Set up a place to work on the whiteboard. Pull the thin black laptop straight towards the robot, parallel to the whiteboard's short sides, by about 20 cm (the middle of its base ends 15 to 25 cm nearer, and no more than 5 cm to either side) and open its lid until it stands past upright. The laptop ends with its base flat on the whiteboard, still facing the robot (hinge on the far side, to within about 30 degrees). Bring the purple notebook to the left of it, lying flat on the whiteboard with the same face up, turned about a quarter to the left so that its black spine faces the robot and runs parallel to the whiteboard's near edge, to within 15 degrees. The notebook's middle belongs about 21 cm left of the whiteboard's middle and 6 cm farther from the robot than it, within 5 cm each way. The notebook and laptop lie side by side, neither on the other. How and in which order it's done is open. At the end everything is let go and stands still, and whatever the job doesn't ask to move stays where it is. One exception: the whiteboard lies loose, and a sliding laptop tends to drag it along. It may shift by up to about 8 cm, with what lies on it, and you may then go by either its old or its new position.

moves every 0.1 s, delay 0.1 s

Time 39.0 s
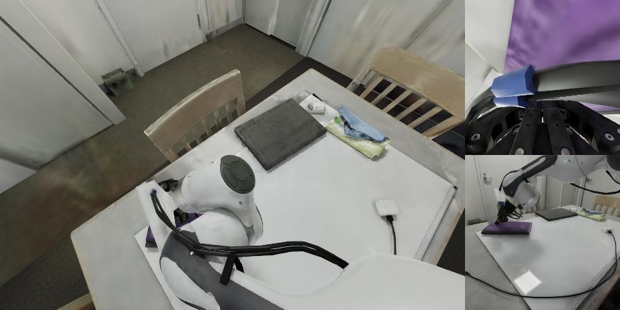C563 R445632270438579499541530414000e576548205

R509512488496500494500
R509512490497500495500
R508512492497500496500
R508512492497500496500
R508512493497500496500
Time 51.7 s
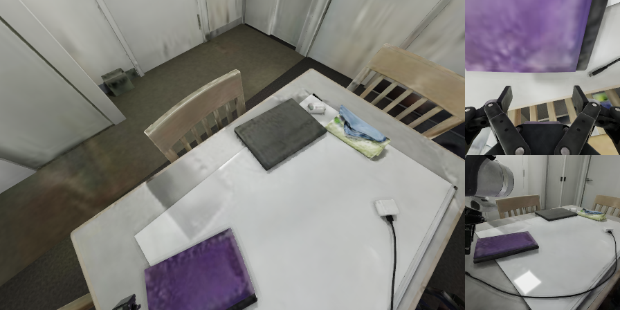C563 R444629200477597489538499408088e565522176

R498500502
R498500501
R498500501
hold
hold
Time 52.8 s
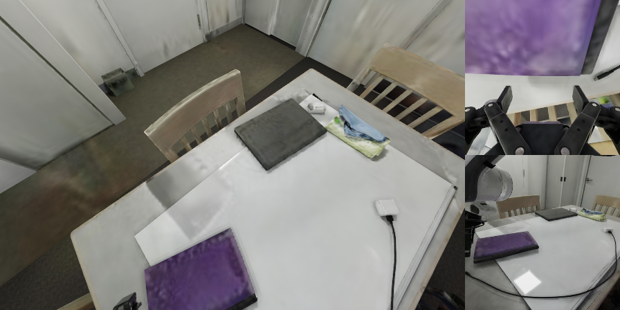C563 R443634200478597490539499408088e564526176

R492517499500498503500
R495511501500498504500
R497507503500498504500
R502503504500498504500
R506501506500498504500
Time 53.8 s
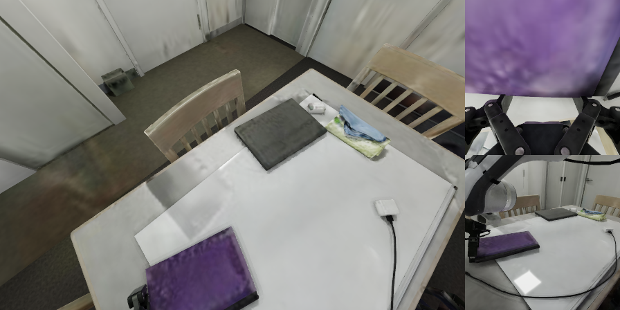C563 R446640203477597490542500409089e564527178

R542492504499491501500
R546492504499490500500
R548493504500490500500
R549493504500489500500
R553494507500490499500
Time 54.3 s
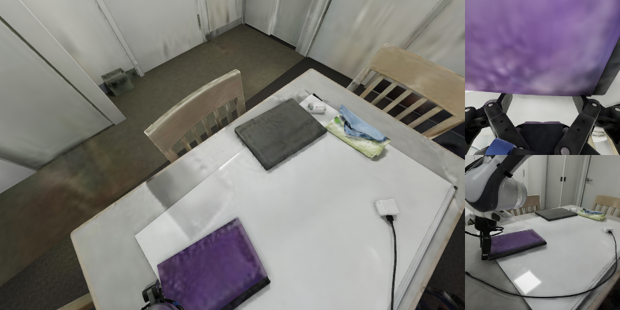C563 R455639205478597489550501414088e567519181

R558497511500490497500
R557497512501490497500
R500500500500500500500
R500500500
R497499499
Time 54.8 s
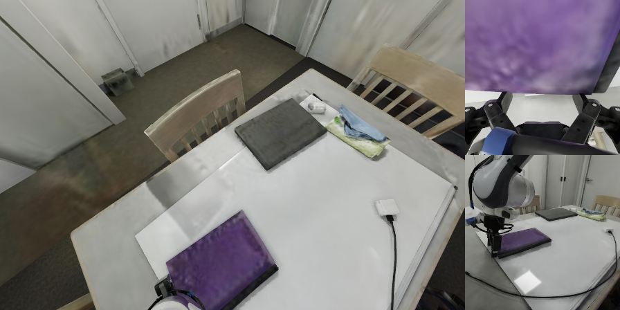C563 R461639208480597488553500415088e569514183

hold
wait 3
R503498498500498499500
R505496497501496497500
R510496498501495498500
R515496500501495498500
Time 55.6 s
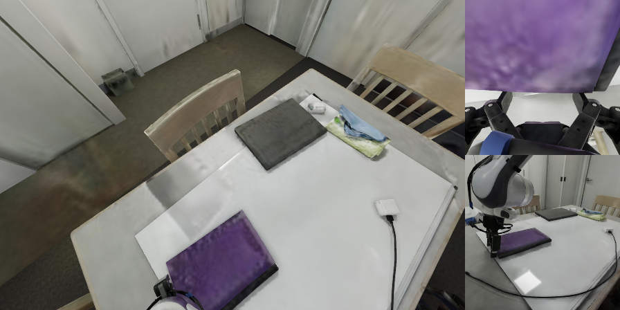C563 R461639207482598488554500416088e569514183

R521496503501495499500
R527496505501494499500
R534496508501493498500
R539496511502492498500
R543496513502491498500
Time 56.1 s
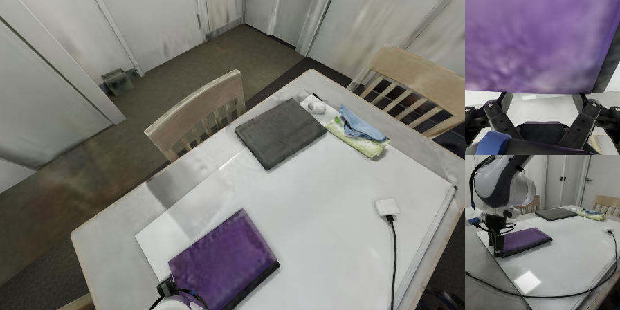C563 R466639209484598488556499417089e570512183

R545496514502491498500
R546496514502491499500
R545496514502491499500
R541496512502491499500
R537496510502492500500
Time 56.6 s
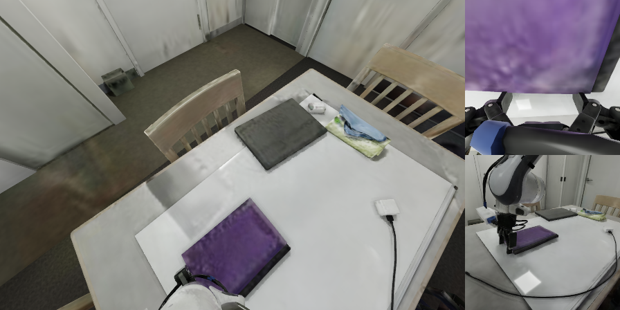C563 R477639215488599489562499422089e574507185

R528494505502493500500
R519491500501495501500
R512473497501496501500
R507455495501496502500
R507457494501496501500
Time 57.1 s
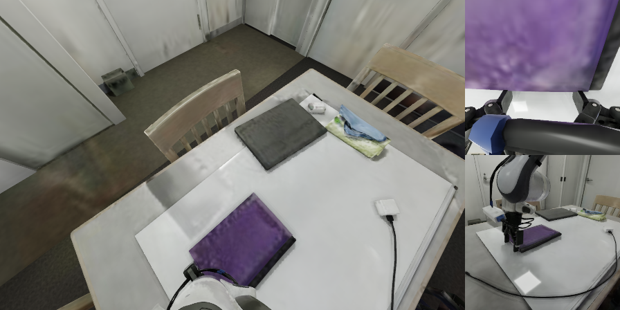C563 R480636216488599489564500424088e576503186

R510467493500496500500
R513481492500497500500
R513493493
R513497493
R511497494
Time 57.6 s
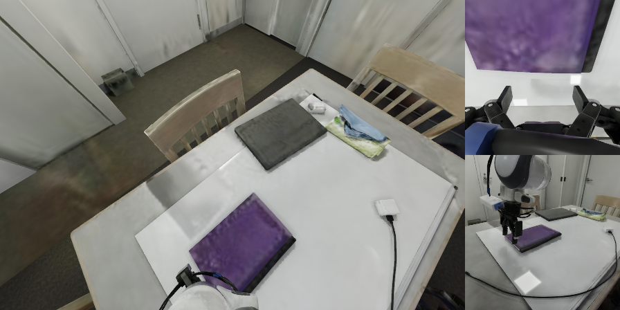C563 R480629216488599489565500424088e579499185

R509495495
R508495496
R508494496
R508494496
R508494496
R508494496
R508494496
R507495496
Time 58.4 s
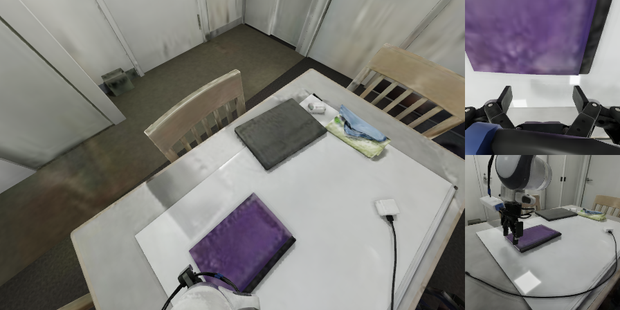C563 R481629215489599489565499424088e579498185

R505496497
R503497499
hold
R500500502
R500501502
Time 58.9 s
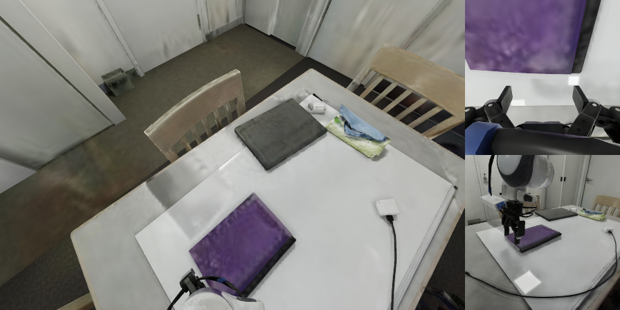C563 R483627214489599489566499425088e580496184

R499501502
R499501502
R499501502
R499500503
R499500503
R498500502
R498500502
R506500515503500502500
R515499528505501503500
R522499539507501504500
R520498531506501503500
R521497532506501503500
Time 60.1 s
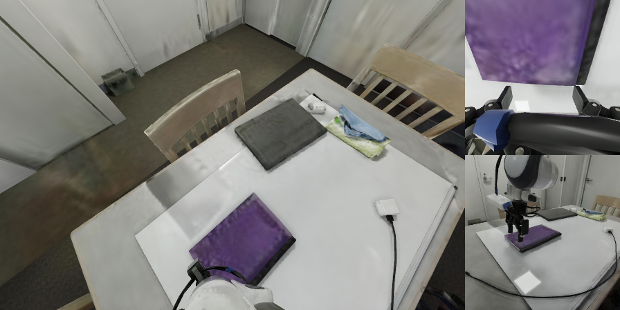C563 R487628223487599494565504424088e582495185

R522497533507501503500
R524496537508501504500
R519497528506501503500
R520497530506501503500
R521497533507501503500
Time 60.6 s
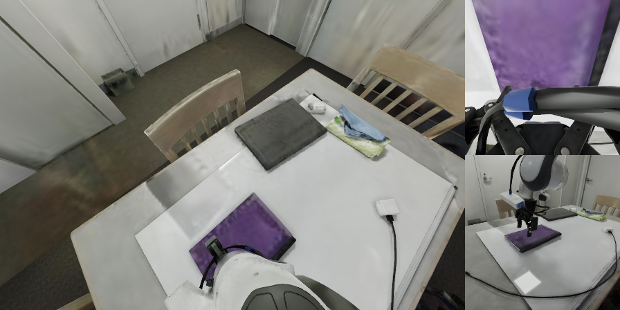C563 R494627234483599501563512423088e585492187

R524497539509501504500
R519498530507500503500
R521497531507500503500
R521496533507501503500
R524496539508501503500
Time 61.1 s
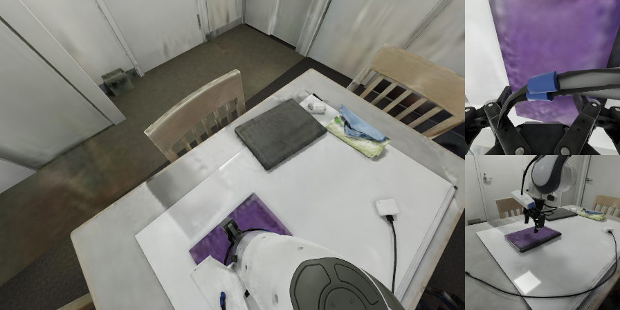C563 R502626246480597510561520423088e588490189

R518496530506501502500
R519497531507501503500
R520496533507501503500
R524496538508501503500
R519497530506500502500
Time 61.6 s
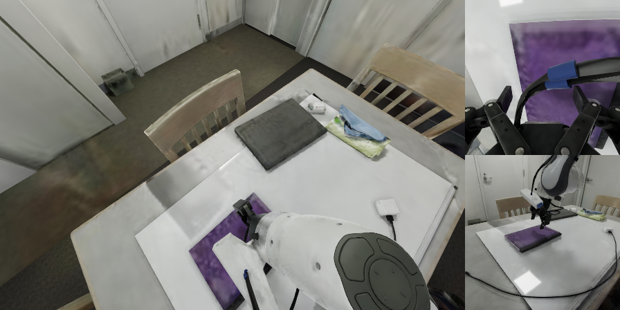C563 R509625258478596518557528423088e590490191

R519497532507500503500
R520496534508500503500
R523496540509501503500
R518497531507501502500
R519498532507501502500
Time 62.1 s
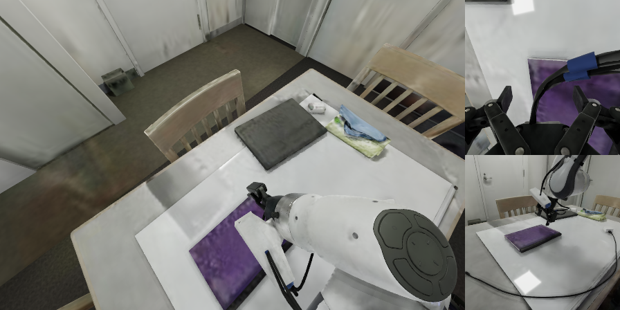C563 R518624270475593527555536425088e593490194

R519498535507501503500
R522499541508501503500
R517500533507500503500
R518502535507500503500
R517503536508500503500
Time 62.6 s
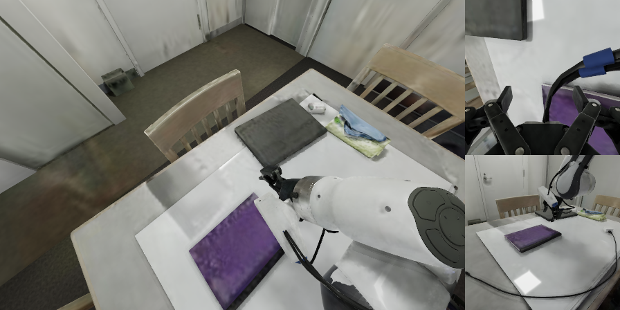C563 R525622282473590534552543426088e595490198

R519503541509501503500
R513504532507500502500
R515505534507500502500
R516504538508501503500
R519503545509501504500
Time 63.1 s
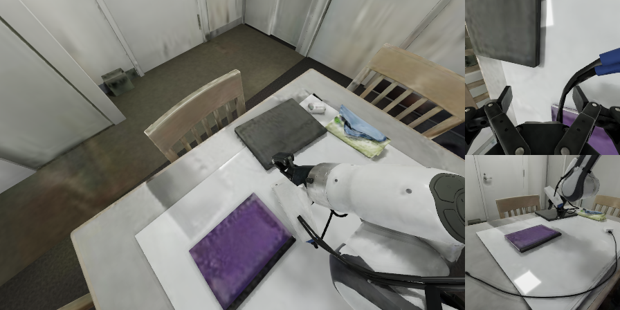C563 R533621293472586542549551429088e598492203

R513504536507500503500
R513504538507500503500
R513503541508501503500
R515502547509501504500
R510504538507500503500
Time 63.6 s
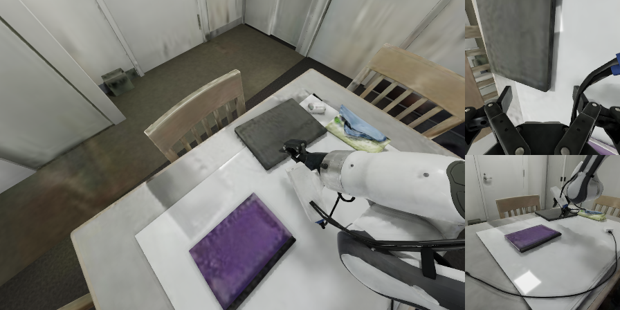C563 R541620305470582550545558432088e601494208

R512507538507500503500
R511508537508500503500
R511508537508500504500
R510508535508500504500
R505508527506500503500
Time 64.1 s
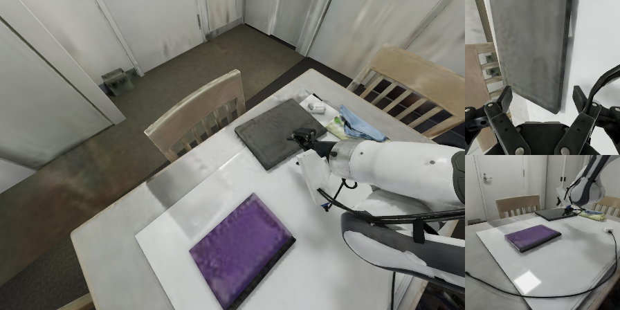C563 R548620315468577556542564436088e605498214

R504509523506499503500
R502510519506499503500
R503511518506499503500
R504511517506499503500
R504511517506499503500
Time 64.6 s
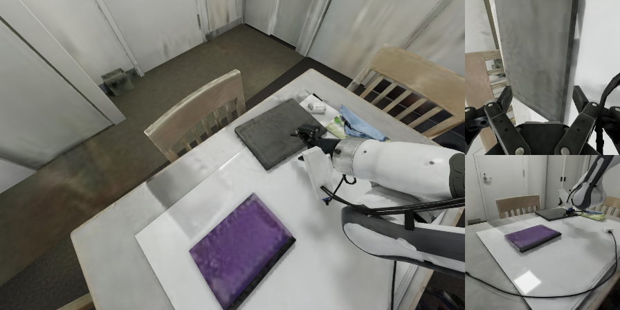C563 R551622319466573559540568439088e607502218

R503510517506499503500
R503510516505499503500
R502510516505499502500
R500508514504499502500
R499506512504499501500e505515511
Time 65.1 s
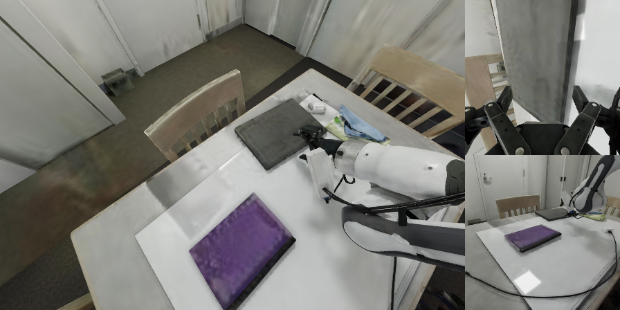C563 R553624321465570562538571441088e609505221

R497505511503499501500
R498504510
R500504511
R500505511
R500505510
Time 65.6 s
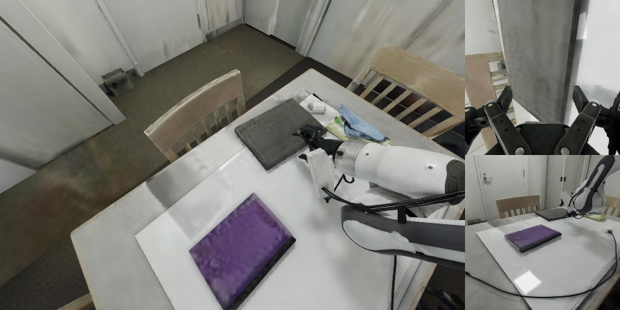C563 R553624321463570561539572442088e610506222

R500506510
R500506510
R501506510
R501505511
R501505511
R501505511
R500506510
R500506510
R500505509
R500504508
R500503507
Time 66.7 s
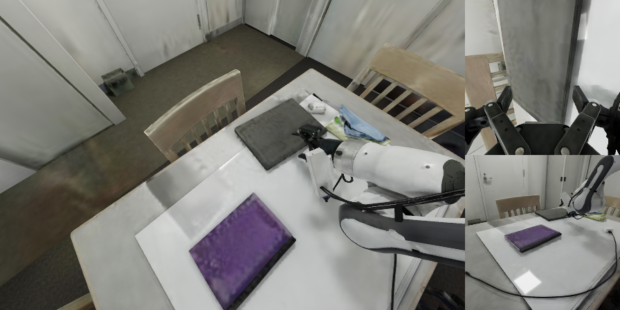C563 R553625322463569562539572442088e610507222

R500503507
R500503507
R500503507
R500503506
R500504506
R500504505
R500503505
R500502505
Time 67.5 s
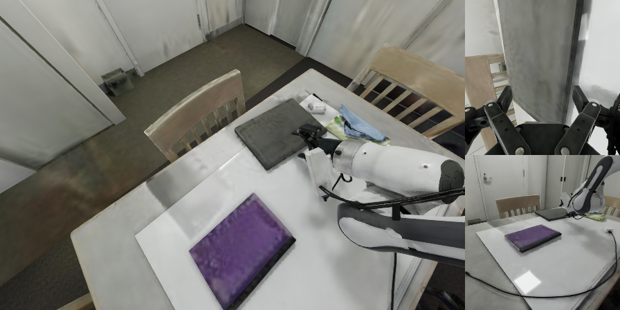C563 R553625323463569562539572443088e610508223

R500502504
R500502504
R500502504
R499505506
R498508507
R497509509
R496509510
R495507512
R494505512
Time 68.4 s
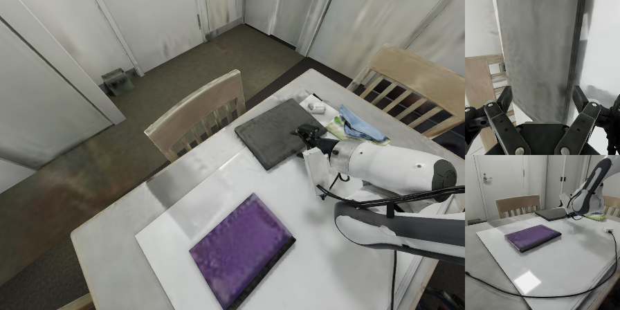C563 R552627324463569563538573443088e609510223

R494504512
R494504511
R494504511
R494505511
R493505513
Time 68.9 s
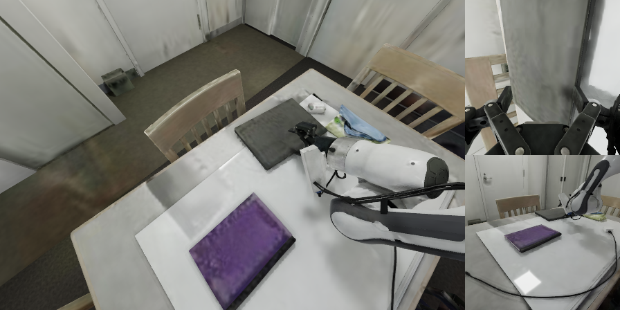C563 R551626326463567564538574444089e609511224

R492505515
R491505516
R490505517
R489506518
R489506519
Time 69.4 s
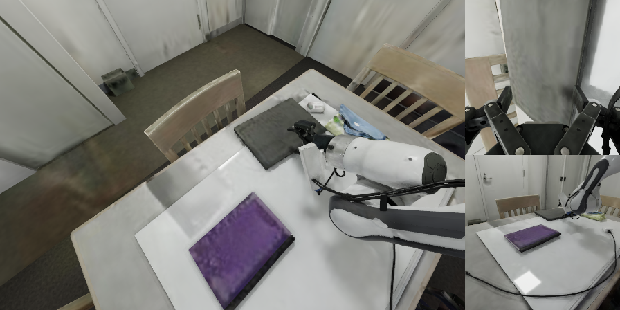C563 R550626328463569563538573443089e609512224

R488506520
R488507520
R488507520
R488508519
R489508518
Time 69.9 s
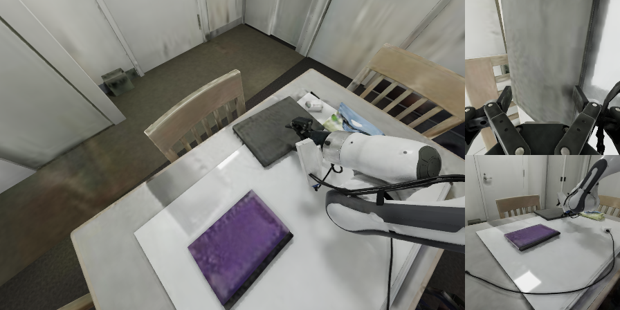C563 R548625331463568563538573443089e609513225

R490509515
R493509510
R495509505
R496510503
R497510501
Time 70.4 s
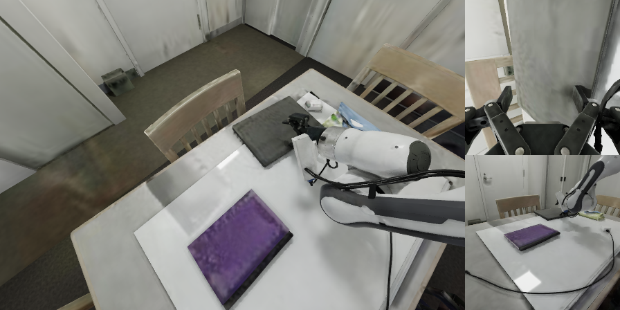C563 R546625334462567564537574444088e608515225

R497510501
R498510501
R498510500
R498510500
R498510500
R498510500
R498510500
R498510500
R498510500
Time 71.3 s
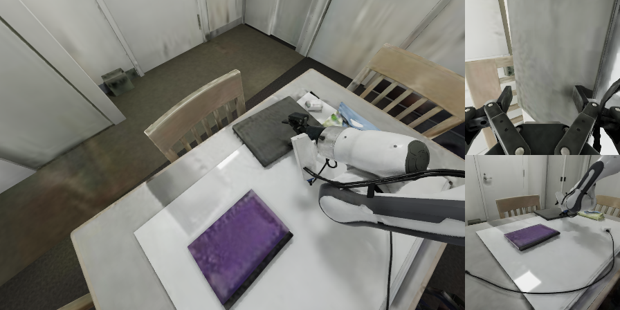C563 R546625335463567564537574444088e608516225

R499510499
R500509499
R500509498
R500509498
R501501498
R501493499
R504492494
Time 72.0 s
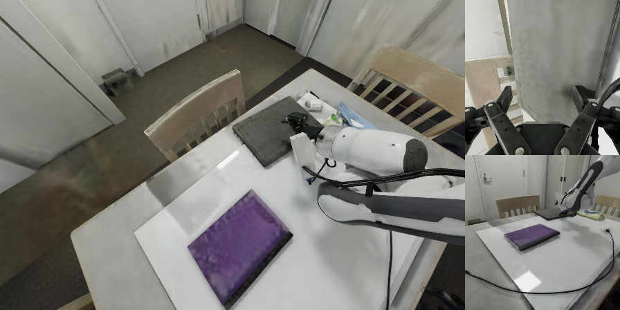C563 R545625335463567564537574444088e608516225

R507490489
R512490482
R515490477
R517490475
R516494477
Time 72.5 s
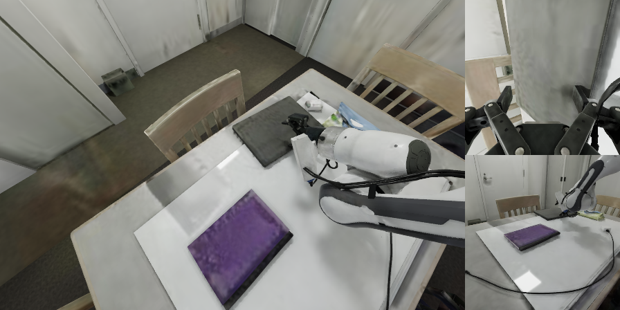C563 R546625332463568563538573443088e608514225

R516497480
R515499483
R514500486
R513503488
R512506489
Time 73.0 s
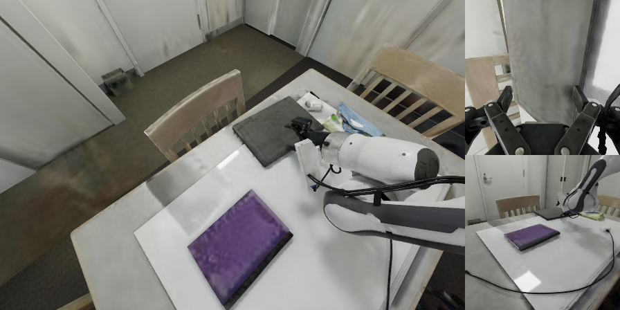C563 R548625330463568564538574444088e608513224

R510508491
R507504496
R506498499
R505494500
R505492501
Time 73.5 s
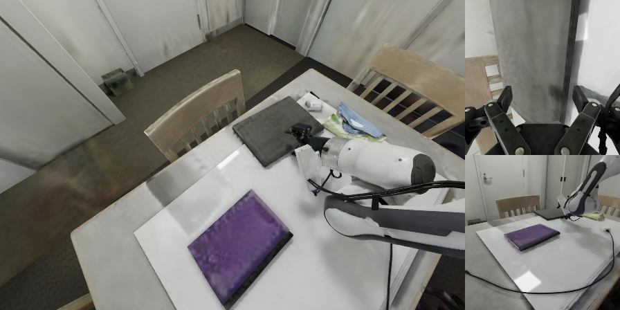C563 R549630327464570562539572442088e608514225

R505492501
R505492501
R505492501
R505492501
R504492501
R503494499
R502495498
R501496497
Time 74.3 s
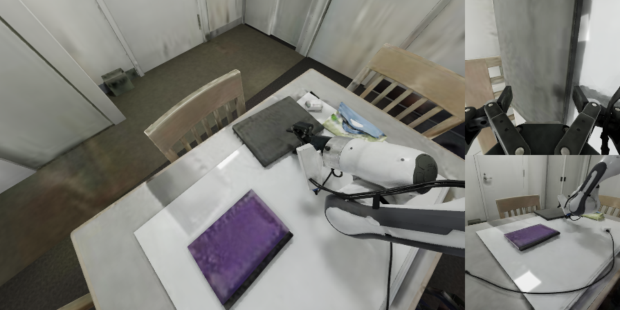C563 R550629328464568563538573443088e608514225

R501496497
R501496497
R501496497
R501497497
R501497497
R500497498
R500497498
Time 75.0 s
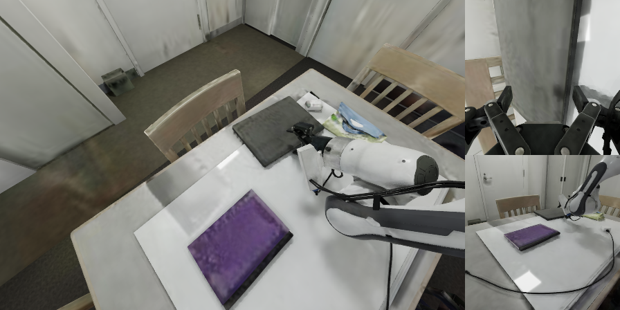C563 R550629328464568564538573443088e608514225

R500497498
R500497498
R500497498
R500497498
R500498499
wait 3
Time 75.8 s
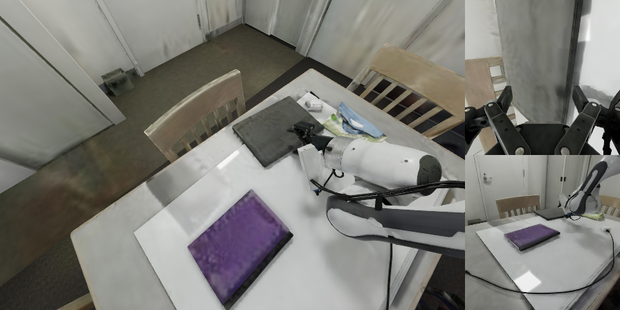C563 R550628328464568564538573443088e609513225

hold
R498501502
R497501504
R495501506
R494501508
R493501510
R492502512
R491504512
R490505513
R489506513
R489507513
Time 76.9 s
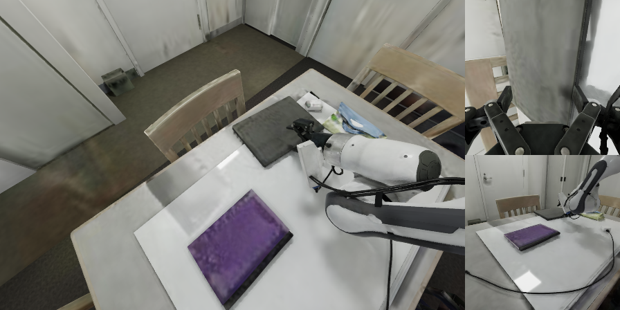C563 R549626330464568564538573443088e609513224

R488508514
R488509514
R486509517
R485509518
R484509520
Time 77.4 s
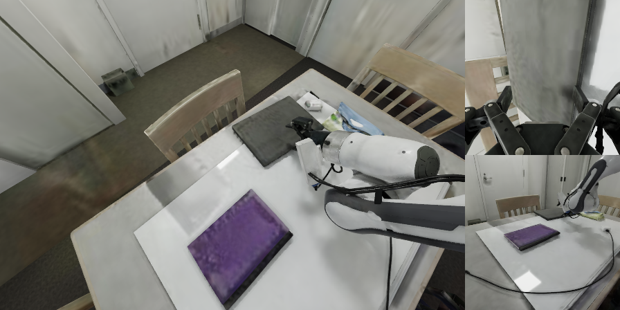C563 R549626331464569563538572443089e608513225

R483509521
R483509522
R482509522
R483509521
R484509520
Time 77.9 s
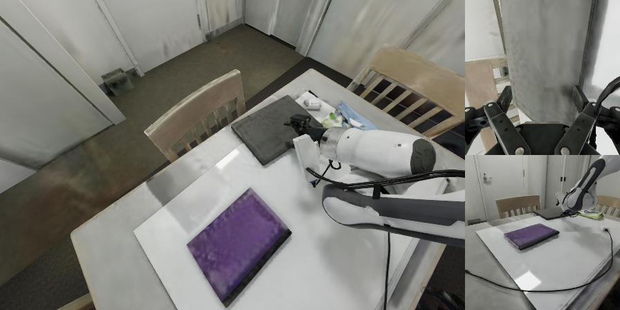C563 R547625334464569563538572443088e608514225

R487511515
R490511511
R491510508
R492511506
R492511506
